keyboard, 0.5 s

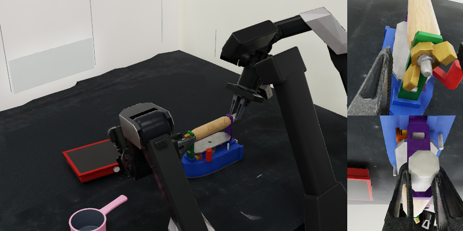R 174 715 1280, -35 90 -28, 63 1 -78, 20. L 30 720 1164, 76 -1 65, 62 -27 -74, 56. Camera 843, 0 49 87, 100 0 0

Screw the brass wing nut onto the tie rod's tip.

R> x10 L> f1 s1 k35 l29
